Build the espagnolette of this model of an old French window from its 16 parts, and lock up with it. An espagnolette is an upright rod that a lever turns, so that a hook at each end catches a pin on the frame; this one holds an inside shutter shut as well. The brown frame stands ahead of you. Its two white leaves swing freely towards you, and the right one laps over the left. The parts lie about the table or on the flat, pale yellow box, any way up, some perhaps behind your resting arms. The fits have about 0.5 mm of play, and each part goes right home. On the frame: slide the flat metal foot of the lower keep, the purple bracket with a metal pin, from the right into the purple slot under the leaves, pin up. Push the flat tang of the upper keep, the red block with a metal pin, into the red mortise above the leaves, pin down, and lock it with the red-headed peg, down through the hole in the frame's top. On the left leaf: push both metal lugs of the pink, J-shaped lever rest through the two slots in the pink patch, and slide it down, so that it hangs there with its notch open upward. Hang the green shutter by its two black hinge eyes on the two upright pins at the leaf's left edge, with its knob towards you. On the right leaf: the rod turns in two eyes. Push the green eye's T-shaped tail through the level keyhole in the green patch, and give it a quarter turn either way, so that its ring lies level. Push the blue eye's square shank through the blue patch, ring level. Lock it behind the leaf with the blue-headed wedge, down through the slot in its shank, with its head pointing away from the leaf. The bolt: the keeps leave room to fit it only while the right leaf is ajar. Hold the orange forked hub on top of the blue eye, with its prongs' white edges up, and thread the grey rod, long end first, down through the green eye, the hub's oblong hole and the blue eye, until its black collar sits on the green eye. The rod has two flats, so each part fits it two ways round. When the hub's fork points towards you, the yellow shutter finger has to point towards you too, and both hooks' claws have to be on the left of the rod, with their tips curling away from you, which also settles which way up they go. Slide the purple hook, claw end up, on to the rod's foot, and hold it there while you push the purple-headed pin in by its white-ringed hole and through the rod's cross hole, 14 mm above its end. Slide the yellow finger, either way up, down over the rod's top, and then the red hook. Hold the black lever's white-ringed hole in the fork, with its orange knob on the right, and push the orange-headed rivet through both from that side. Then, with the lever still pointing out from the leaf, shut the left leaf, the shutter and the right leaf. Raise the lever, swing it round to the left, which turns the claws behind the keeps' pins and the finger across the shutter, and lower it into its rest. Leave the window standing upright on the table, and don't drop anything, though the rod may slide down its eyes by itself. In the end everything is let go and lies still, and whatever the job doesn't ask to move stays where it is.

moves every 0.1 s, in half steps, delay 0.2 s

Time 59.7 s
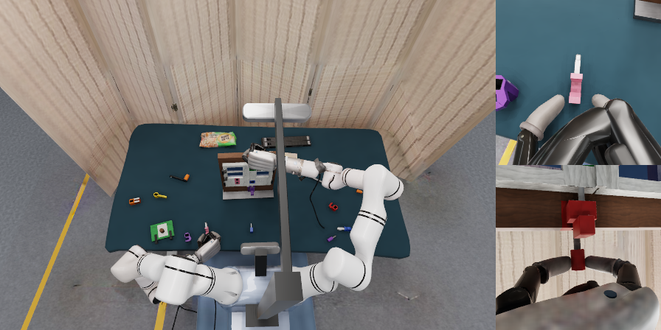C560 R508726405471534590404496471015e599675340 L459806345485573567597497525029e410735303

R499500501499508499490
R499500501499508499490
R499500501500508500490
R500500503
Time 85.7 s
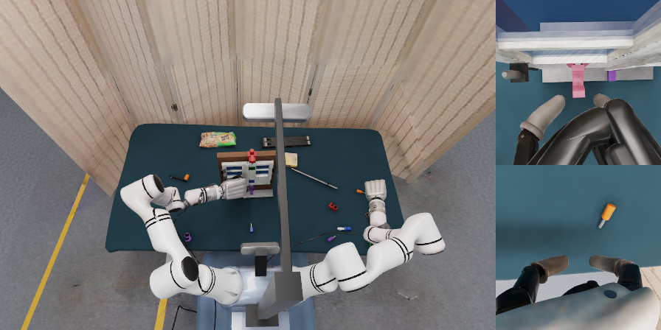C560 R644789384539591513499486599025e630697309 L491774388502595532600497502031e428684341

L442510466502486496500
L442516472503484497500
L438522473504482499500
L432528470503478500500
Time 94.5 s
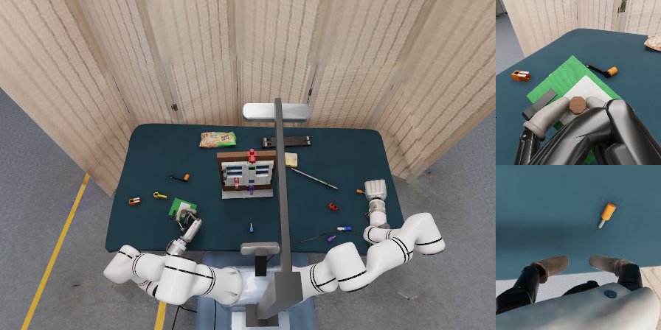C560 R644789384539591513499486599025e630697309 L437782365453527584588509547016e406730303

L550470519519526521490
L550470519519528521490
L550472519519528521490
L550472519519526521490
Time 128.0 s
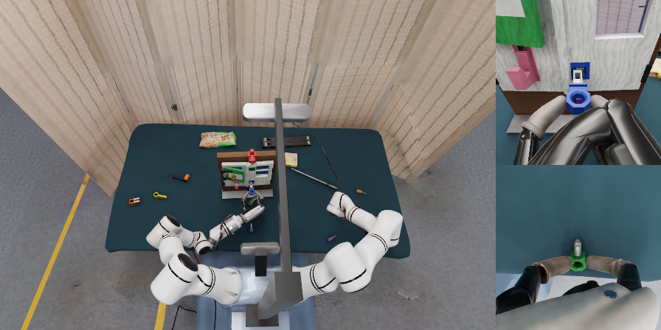C560 R642805342500598481600500499017e616722321 L508783385493533594600503507024e432736328

L504496499
L504496499
L503496500
L503496500
L503496500
L503496500
L503496500
L503496500
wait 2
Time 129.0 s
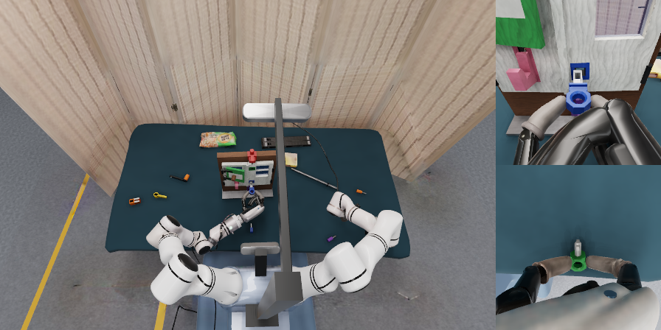C560 R642805342500598481600500499017e616722321 L508783385493532594600503506024e432736328

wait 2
L501500501501500499490
L503500503
L503500503
L501500504
L500500506
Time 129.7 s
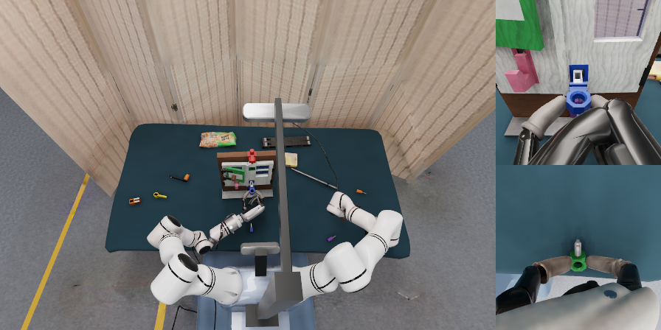C560 R642805342500598481600500499017e616722321 L509783386493532595600502506024e433736328

L500500506
L500502506
L498500507500498500490
L498500507
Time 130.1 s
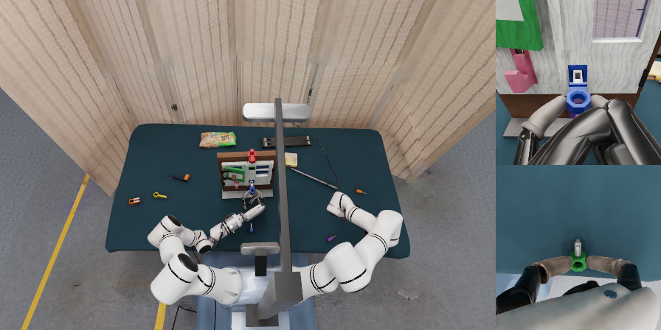C560 R642805342500598481600500499017e616722321 L509783386494532595600502506024e433736328

L498500507
L497500511
L497502514499498499490
L498502515
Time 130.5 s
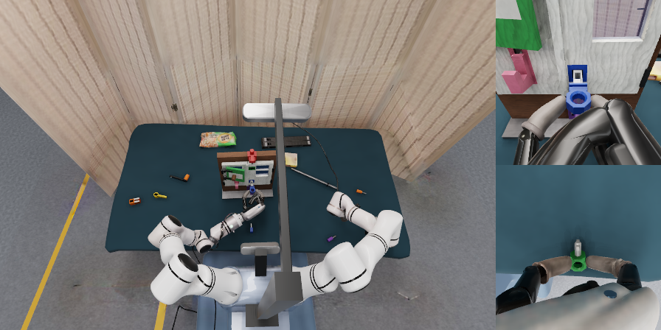C560 R642805342500598481600500499017e616722321 L509783387493532594600502506024e434736329

L498502513
L497504514
L500500500
L500500500500500500490
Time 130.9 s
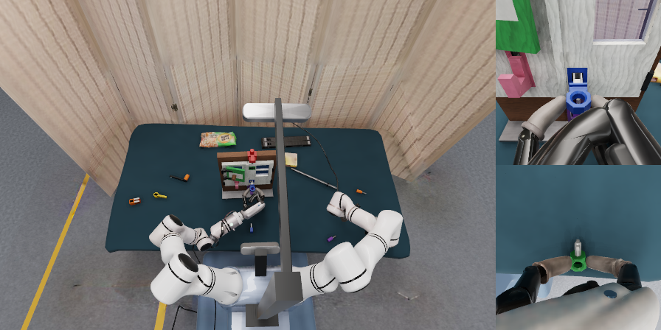C560 R642805342500598481600500499017e616722321 L509783389494532594600501506024e434736329

hold
hold
hold
hold
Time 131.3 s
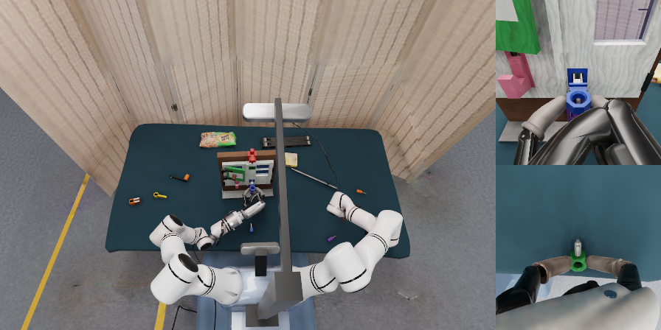C560 R642805342500598481600500499017e616722321 L509783389494533594600501506024e435736329

L500500500500500500507
hold
L499500501
hold
L498500504
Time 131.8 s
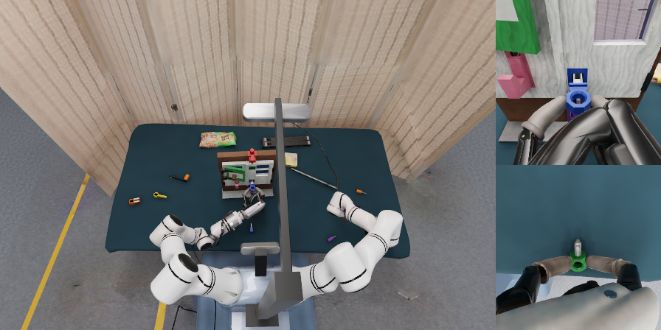C560 R642805342500598481600500499017e616722321 L509783389494533594600501506024e435736329

L498500504
L498500504
L497500506
L500500500
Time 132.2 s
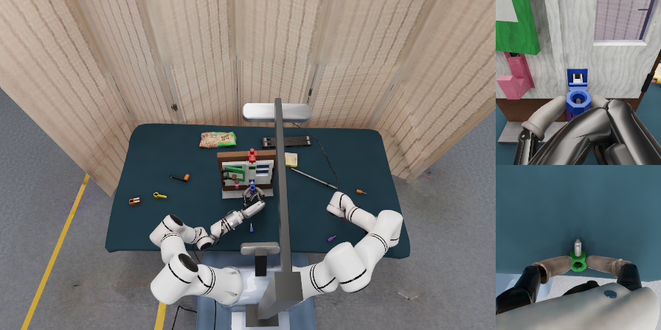C560 R642805342500598481600500499017e616722321 L509783390494533594600501506024e435736329

hold
hold
hold
hold
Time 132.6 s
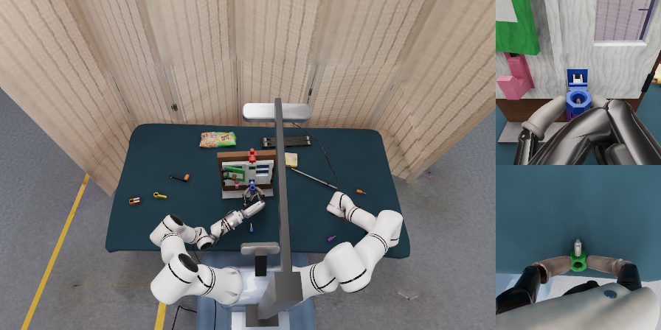C560 R642805342500598481600500499017e616722321 L509783390494533594600501506024e435736329

L499500501496502496514
L497498500492504491500
L499500501495504494494
L499500501499502499492
L500500503
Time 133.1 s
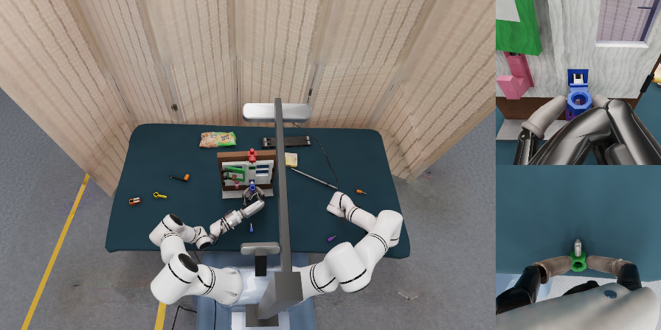C560 R642805342500598481600500499017e616722321 L509783390496536593600497505027e434736329

hold
L500502503
L500502506
L501502504
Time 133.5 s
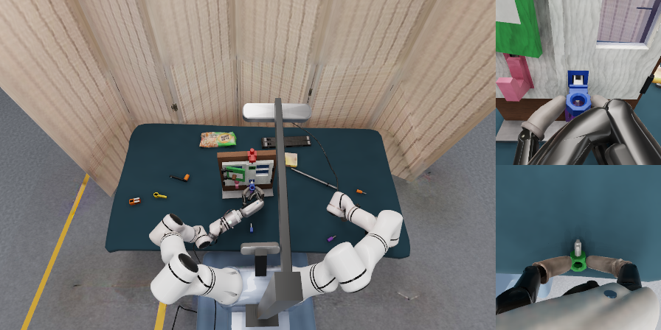C560 R642805342500598481600500499017e616722321 L508783390497536593600497504025e435735330

L501500504
L500500500
hold
hold
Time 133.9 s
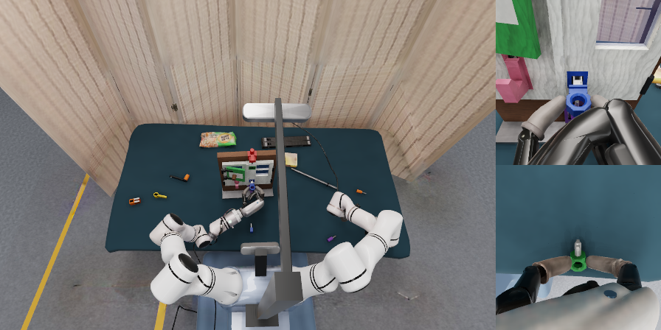C560 R642805342500598481600500499017e616722321 L509783391497536593600497504025e435735330

hold
L500502500500500500513
L500502500500500500513
L500500500500500500506
hold
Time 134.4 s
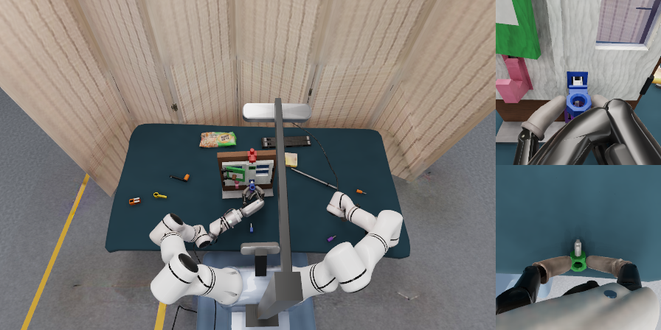C560 R642805342500598481600500499017e616722321 L509783391497536593600497504027e435735330

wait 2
L499500493
L501500486
L499502484
L499502490
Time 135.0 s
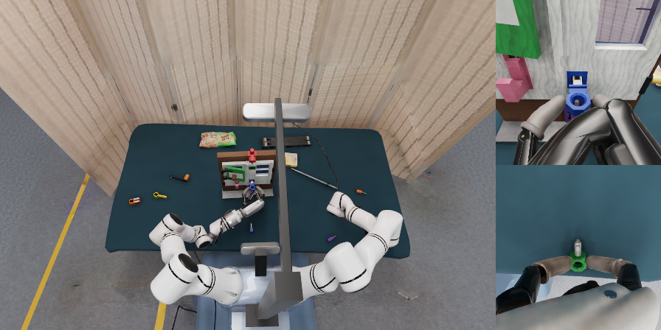C560 R642805342500598481600500499017e616722321 L509782390497536593600497504029e434735330

L500502492
L501502489
L502502485
L502502485
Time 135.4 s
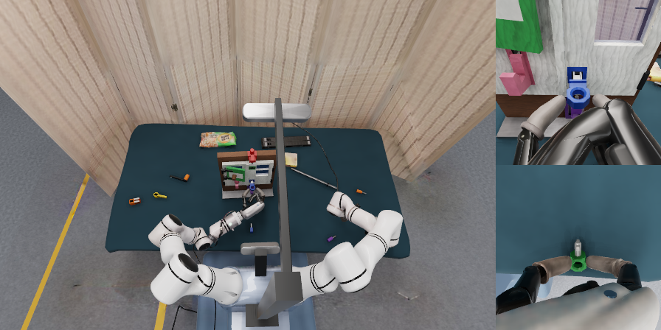C560 R642805342500598481600500499017e616722321 L509782388497536593600497504029e434736329

L500502492499500499468
L500502497500500500468
L501502499500500500494
hold
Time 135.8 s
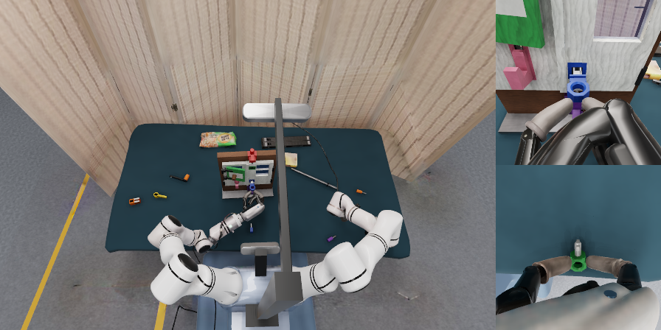C560 R642805342500598481600500499017e616722321 L509783386497536593600497504000e433736328

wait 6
L499500501
L498500504
L500500506
L500498506
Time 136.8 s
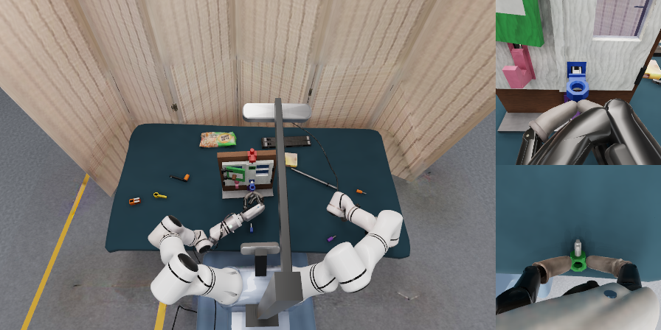C560 R642805342500598481600500499017e616722321 L509783386497536593600497504000e433736328

L501498504
L503498506
L501496507
L503496506
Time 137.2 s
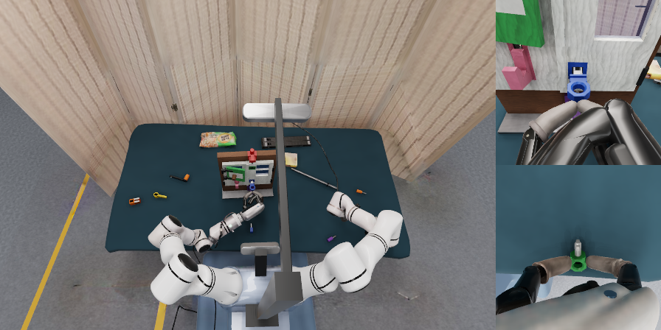C560 R642805342500598481600500499017e616722321 L509783387497536593600497505000e434736328

L500498506
L500498506
L500498506
L501498507
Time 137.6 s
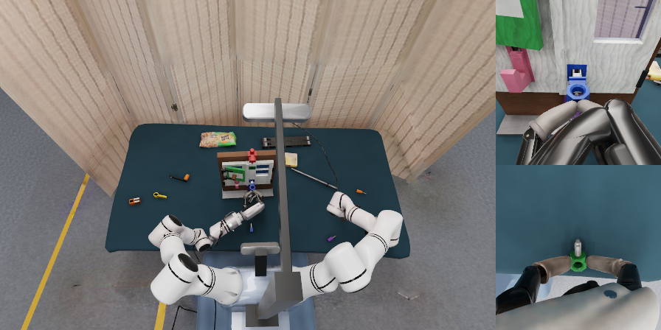C560 R642805342500598481600500499017e616722321 L509783387497536593600497504000e434736329

L501498507
L501498507
L500498506
L498498507
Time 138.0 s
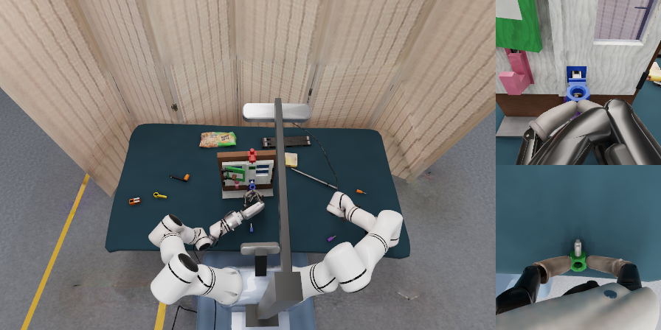C560 R642805342500598481600500499017e616722321 L509783388497536593600497504000e434736329

L500498508
L500500500
hold
hold
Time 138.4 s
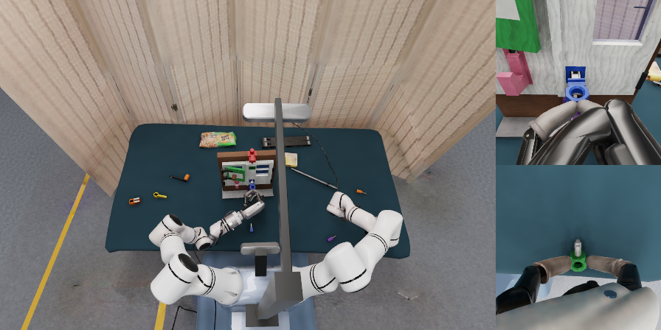C560 R642805342500598481600500499017e616722321 L509783388497536593600497504000e434736329

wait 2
L500498503
L498498504
L498498504
L497498506
L497498506
L497498506
